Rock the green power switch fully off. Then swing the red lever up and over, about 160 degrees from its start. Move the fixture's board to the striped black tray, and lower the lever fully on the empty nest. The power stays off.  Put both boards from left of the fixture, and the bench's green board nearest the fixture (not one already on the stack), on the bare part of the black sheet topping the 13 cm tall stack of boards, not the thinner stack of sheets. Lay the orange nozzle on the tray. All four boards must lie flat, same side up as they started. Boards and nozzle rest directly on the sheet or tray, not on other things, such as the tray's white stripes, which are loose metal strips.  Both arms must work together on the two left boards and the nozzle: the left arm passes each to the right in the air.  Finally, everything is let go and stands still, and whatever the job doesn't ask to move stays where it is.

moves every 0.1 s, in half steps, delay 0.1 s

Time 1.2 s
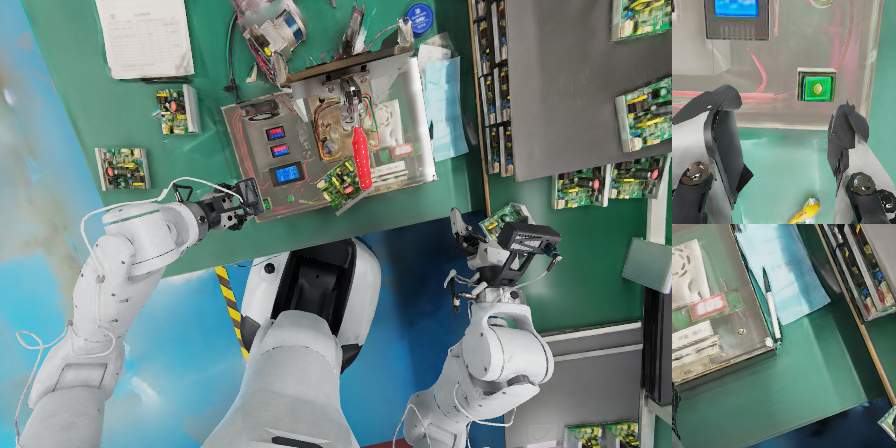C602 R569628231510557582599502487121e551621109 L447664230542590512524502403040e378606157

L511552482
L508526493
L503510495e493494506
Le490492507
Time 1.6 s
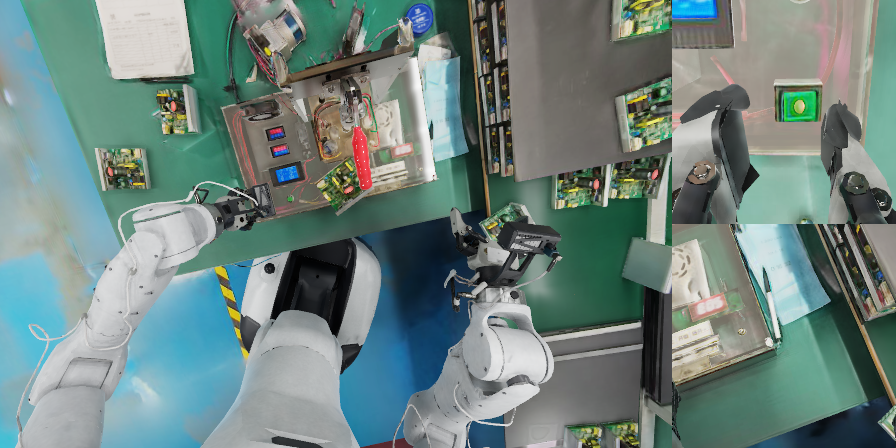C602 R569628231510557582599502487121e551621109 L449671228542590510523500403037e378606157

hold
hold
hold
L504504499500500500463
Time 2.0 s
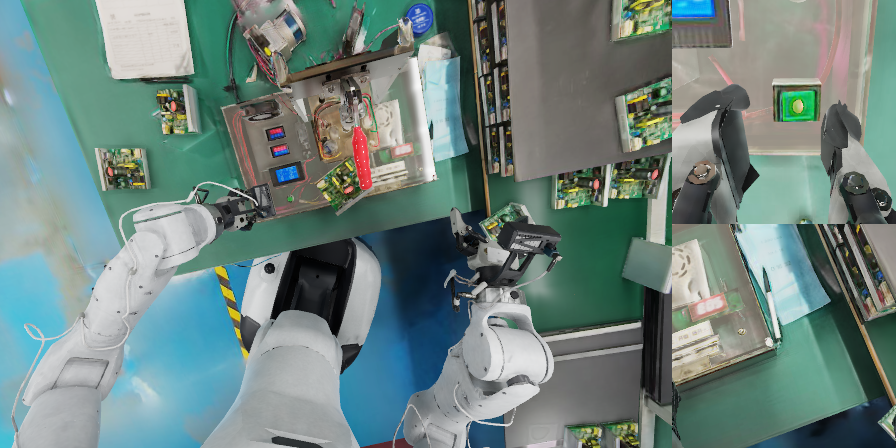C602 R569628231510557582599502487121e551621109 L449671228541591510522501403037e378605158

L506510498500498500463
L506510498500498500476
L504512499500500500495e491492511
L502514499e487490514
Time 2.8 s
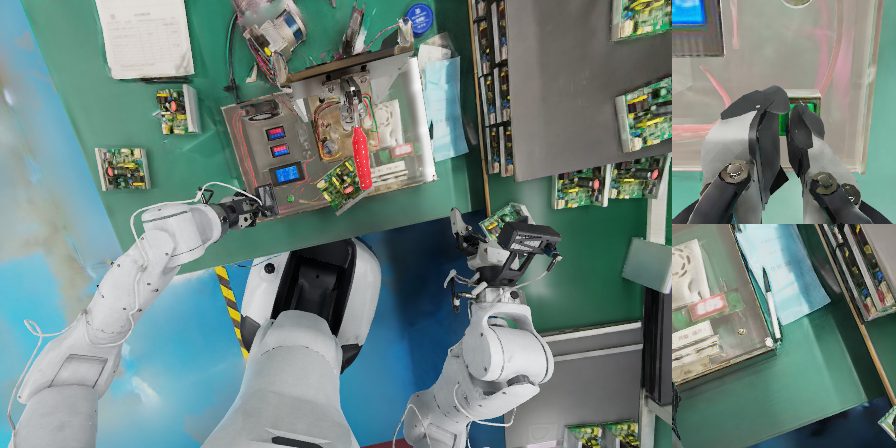C602 R569628231510557582599502487121e551621109 L450675228541590511523501403000e377605159

L500512500e492494509
L500514500e493492510
L497514497
L500500500500500500500
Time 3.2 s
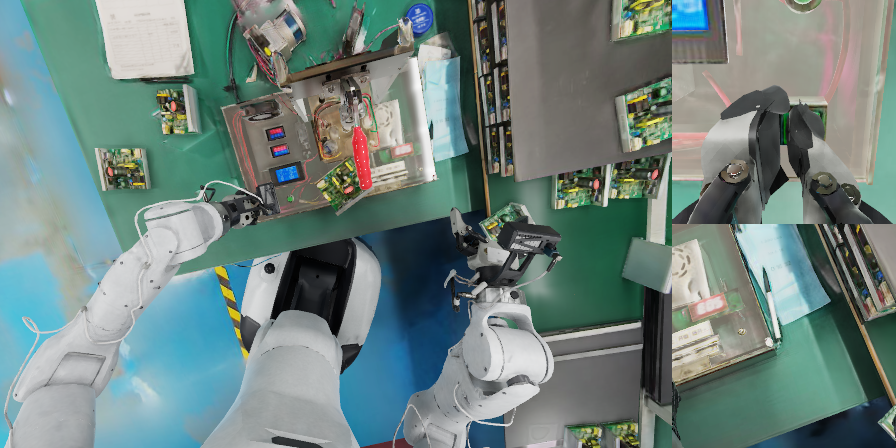C602 R569628231510557582599502487121e551621109 L451676229542590511523502403000e376604161

L500500500
hold
hold
L498474499500500500536
L498448499500500500536
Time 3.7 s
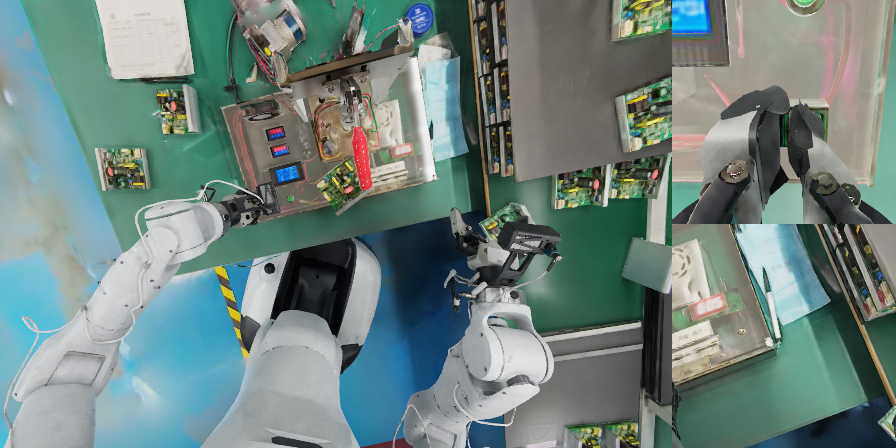C602 R569628231510557582599502487121e551621109 L451675228542590511523501403004e376604161

L499458504502500501527
L499486504502500501509
hold
hold
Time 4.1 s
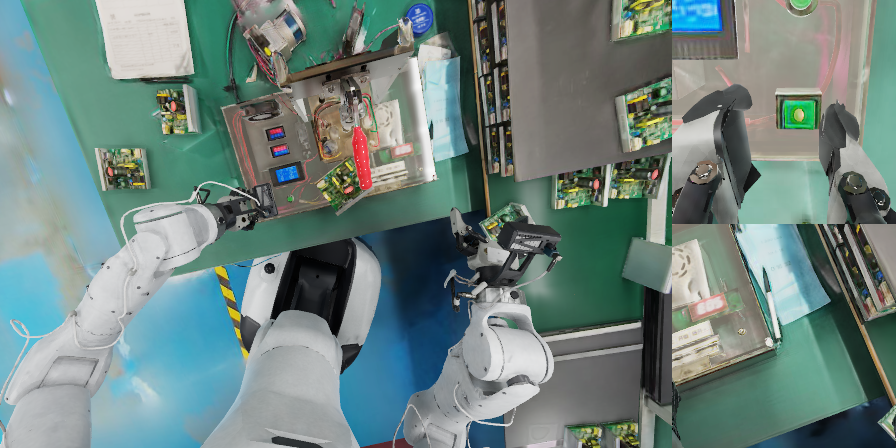C602 R569628231510557582599502487121e551621109 L450669229542590511523501403035e374602161

hold
L509488504510504497500
L519476507517510493500
L530460510528518490500
L535450515536520488500
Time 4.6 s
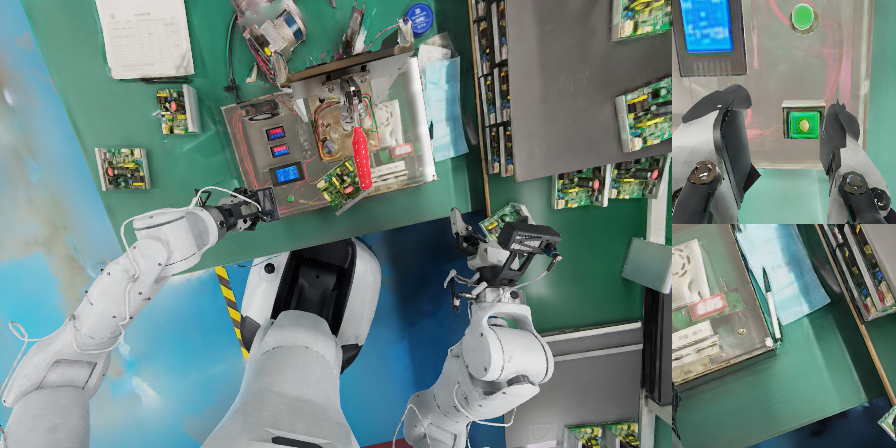C602 R569628231510557582599502487121e551621109 L453666230546587517518510402035e373602160

L548438513544526485505
L552432514547528484505
L556430513549530482506
L555432511549530484500e476474509
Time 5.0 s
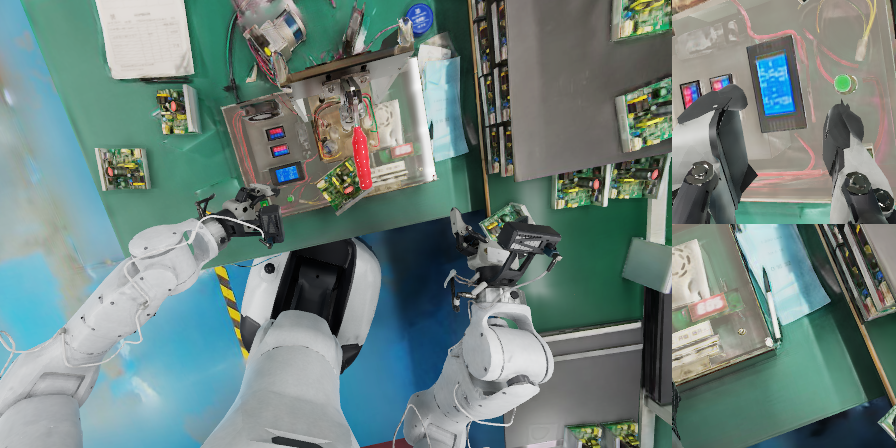C602 R569628231510557582599502487121e551621109 L463652235560572535503541409039e370599158

L553432512549530484505
L556430513551532483500
L555430517551530483500
L555434517549528484500
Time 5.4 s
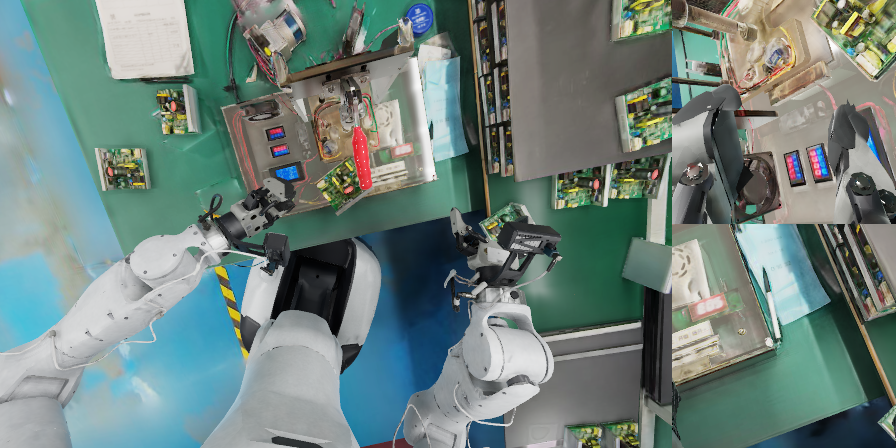C602 R569628231510557582599502487121e551621109 L477635239578545543492576435044e367595162

L553434518549528484505
L553434518551530483505
L554432520551530483505
L554432522549528484500
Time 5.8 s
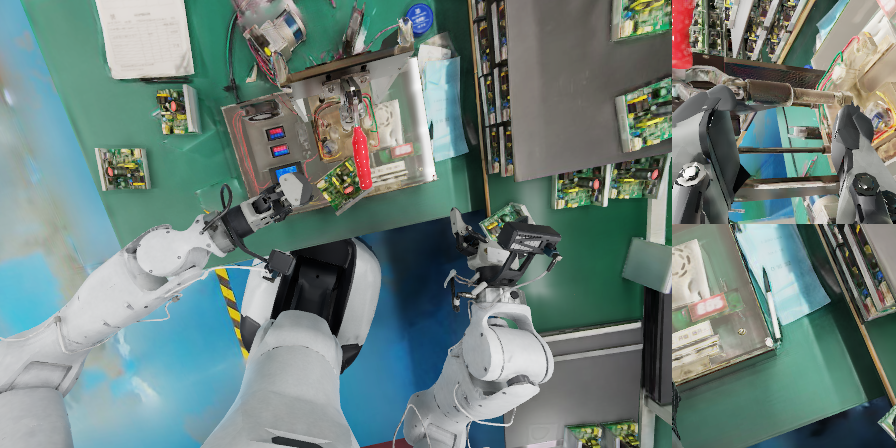C602 R569628231510557582599502487121e551621109 L487622242590522538492593465049e369596167

L564434525547526484500
L575438528546524485500
L585458527528516490500
L587480527513508494500
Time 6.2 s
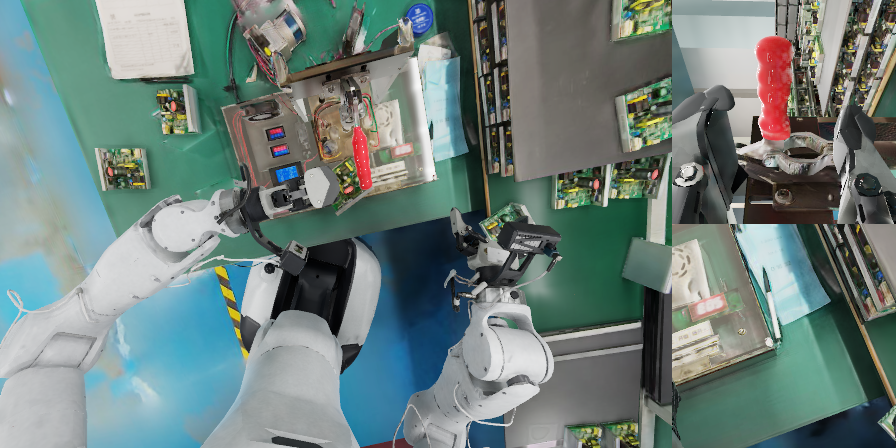C602 R569628231510557582599502487121e551621109 L500610246597502525499600497050e378601177

L573492516
L556496513
L528500509500498500480
L509500504500498500480
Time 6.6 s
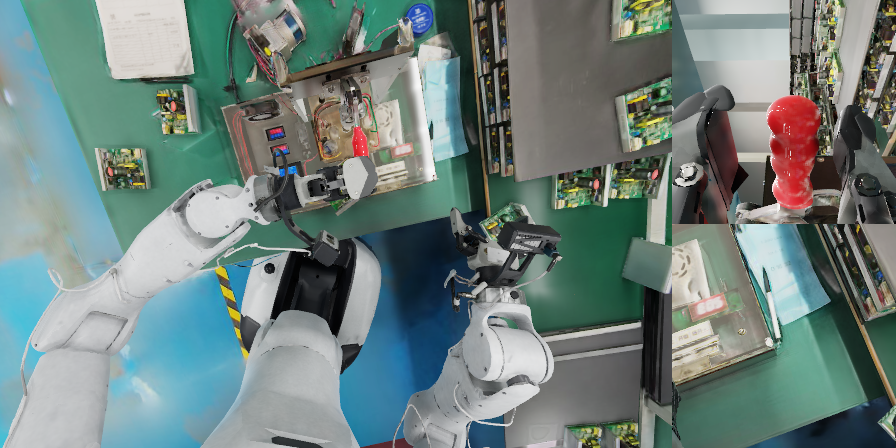C602 R569628231510557582599502487121e551621109 L513608249597499523501600501047e389605183

L500502500499500502486
hold
hold
hold
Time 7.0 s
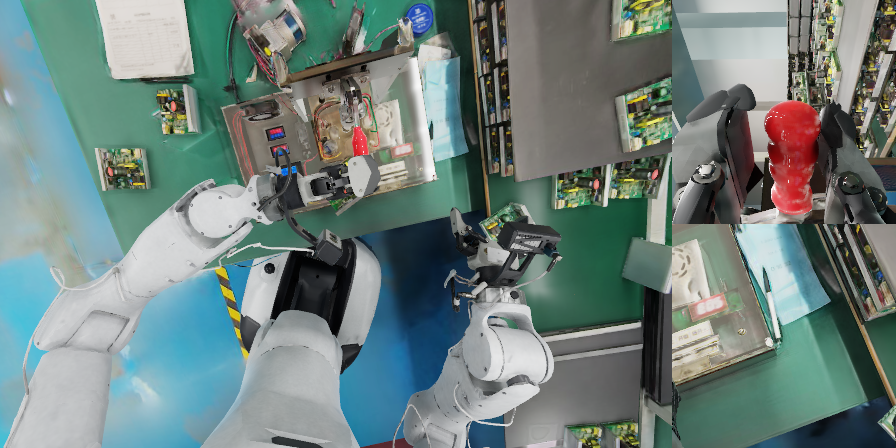C602 R569628231510557582599502487121e551621109 L513608249597500523500600501031e390605184

hold
L501488498489500497500
L503478495479500493500
L502460493466500489500
L502446493455500488500
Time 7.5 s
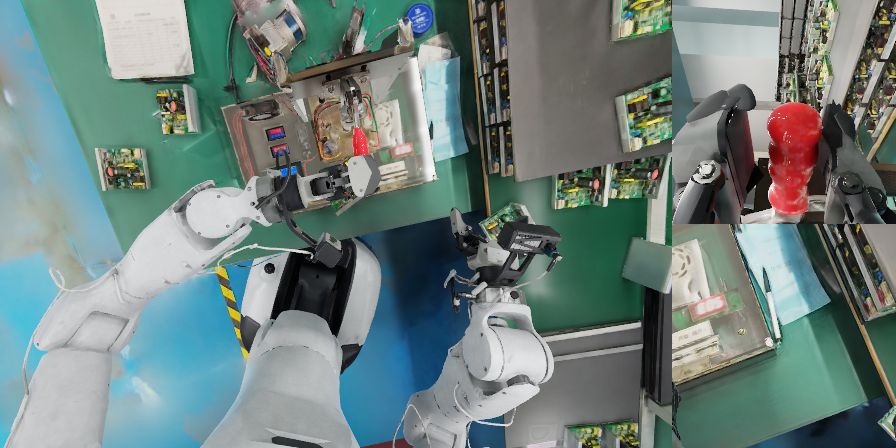C602 R569628231510557582599502487121e551621109 L514606249597500523502599489031e390605183

L501434498450500485500
L501430502447500484500
L497428511447498484500
L497428518447498484500
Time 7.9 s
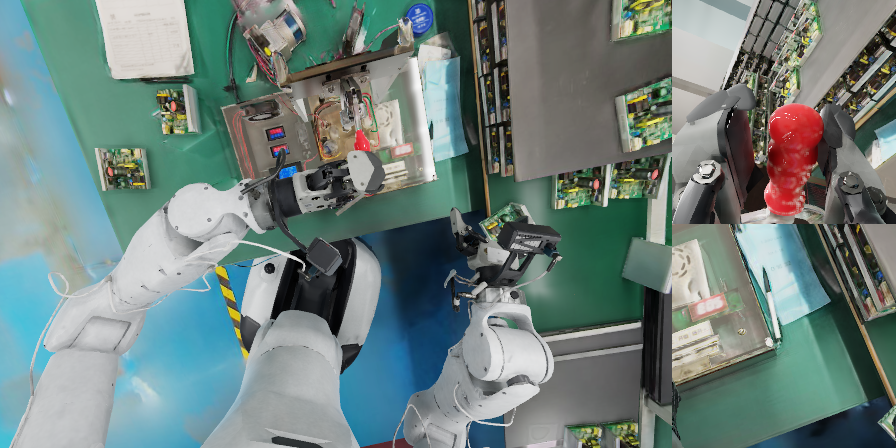C602 R569628231510557582599502487121e551621109 L514596248597501523510587452031e392607182

L495432524447498482500
L492432531447498482500
R488504501502492493500 L488436539446498485500
R475508501503484489500 L488438545447498484500
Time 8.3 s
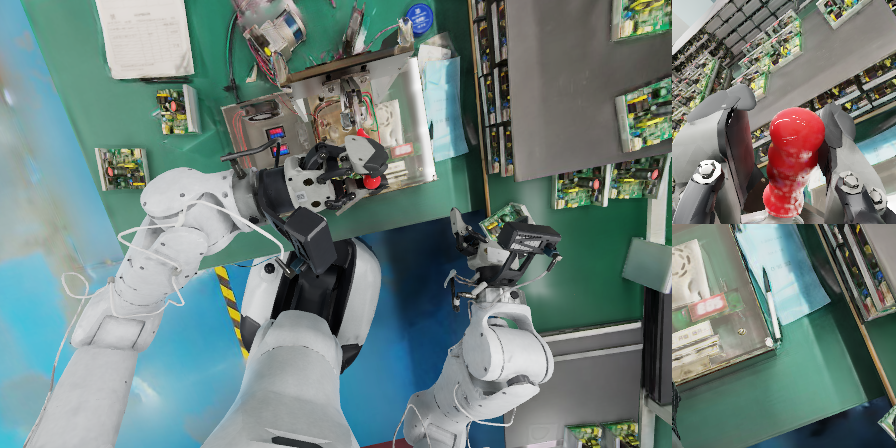C602 R568628232509556582599501488121e551621109 L513585252597501522518558421031e400609183

R456518500503472480491 L486446552447496484500e523488535
R447522503505464474491 L485452554446496485500e508478543
R432532503507458467487 L484464559447498488500
R425534501508454462491 L483468563446498486500
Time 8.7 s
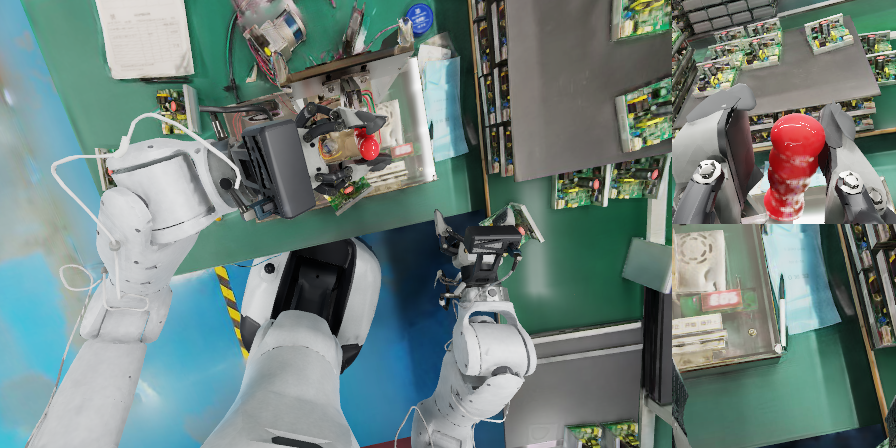C602 R558631233498550586597482512110e556619104 L511575261598500522522514403031e406607189

R421536500506450463487 L480476568446496486500
R423534501506450463491 L480484568444496487500
R424534503508450462487 L481492570444496487500
R422532504508450462491 L481498570444498487500
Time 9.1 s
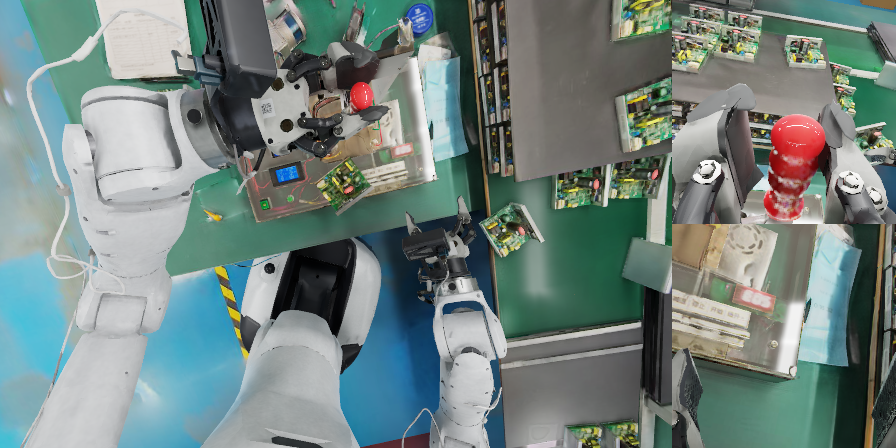C602 R544636234483548586582459540097e564616103 L508572272597499523522478405031e409604196

R424532503508450462487 L480506568442498488500
R424528505508450462491 L480514568442498488500
R424530505507450460487 L482522566442498488500
R423528508510450462492 L483528563442498488500
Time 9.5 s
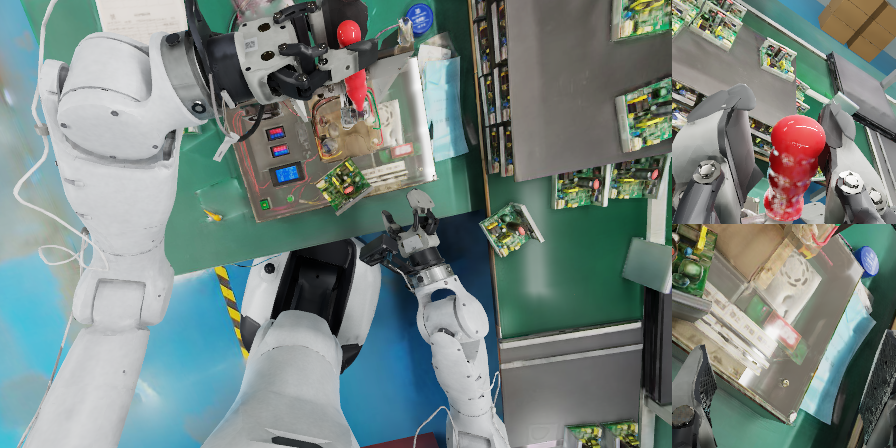C602 R529642235466550579549437561082e572613109 L506573283597499522517440422031e413599201

R425526507510450462488 L484534559442498488500
R427528507510452462491 L485540554442498488500
R435522506510458468489 L486542546447498488500
R441520505506462471493 L488544539451498489500
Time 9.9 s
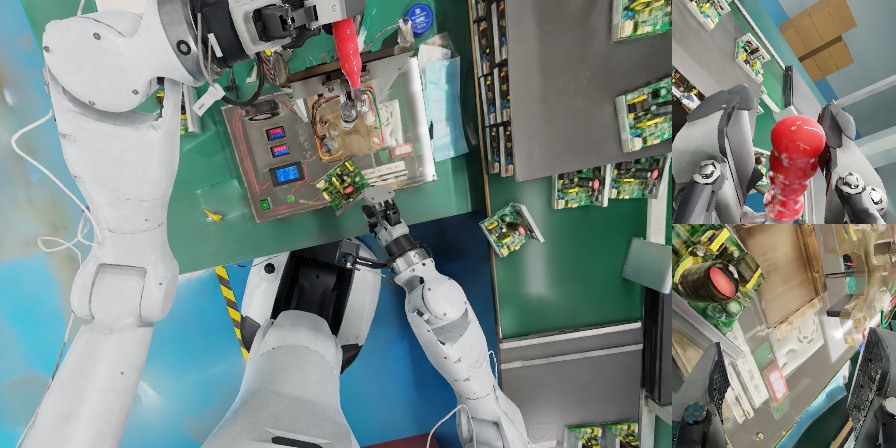C602 R513647237454556569508425566068e576611121 L503578293597499523511413453031e418595206

R458514506504472478494 L491538528462500492500
R469508507504480486500 L493530519472500496500
R487504504502490493500 L496518509485500498500
R496502501 L497512503
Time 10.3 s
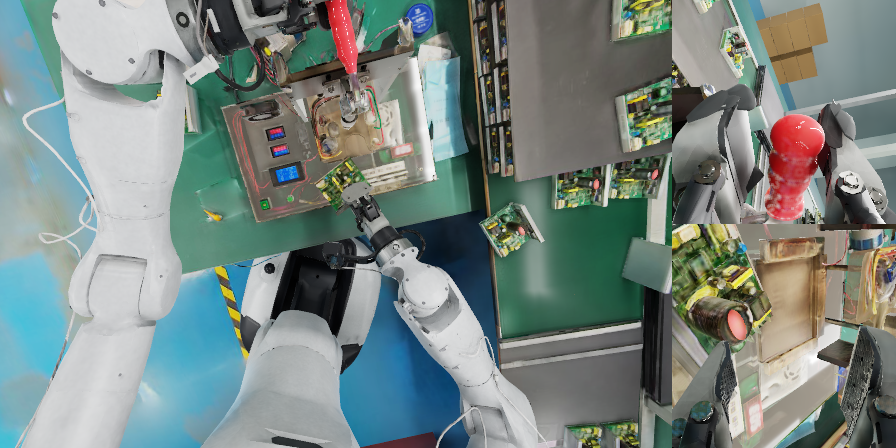C602 R505649238450560562486424563061e577610129 L502584298597500524506404474031e420593208

L498508501
L498506501
L498506501
L498506501
L500506500
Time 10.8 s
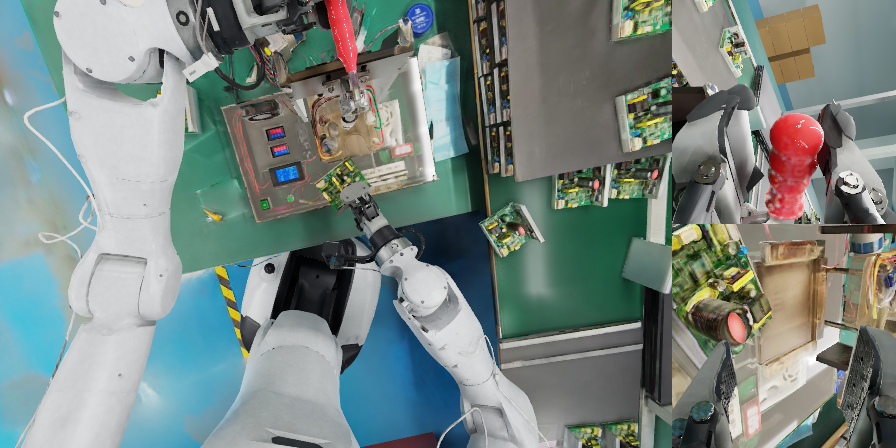C602 R505649238450561562485424563061e577610130 L502584299597500524506403476031e421593208

L500504500
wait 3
R504500499492496494500
R508500500483492490500
R516494506472486483494
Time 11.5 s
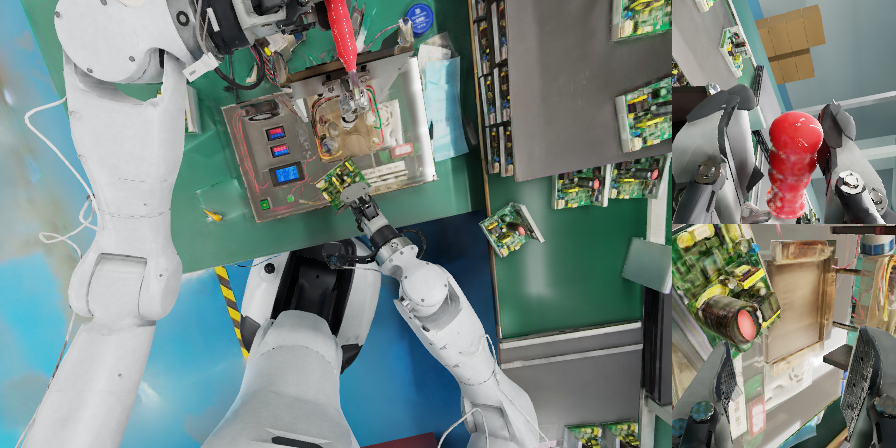C602 R505650237450565557481427566061e577608133 L502585299597500524506403476031e421593208

R525496507464482477494e528442598
R529490513459480474491e559366647
R541494513455476465494
R555494517453474459492e503264676
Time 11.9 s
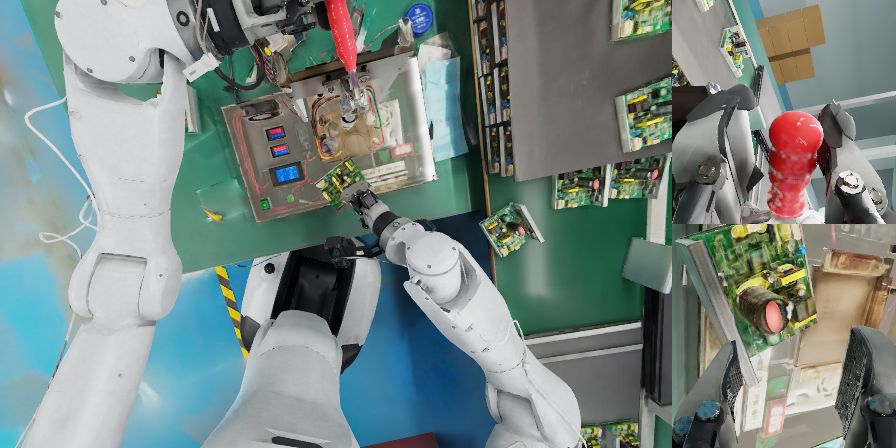C602 R507652235455586525460456581052e580589156 L502585299597500524506403476031e421593208

R561492518448472457494e435246673
R569510522452474456488e379284650
R577526530456478455491e331344622
R563550530476488467490e365434572
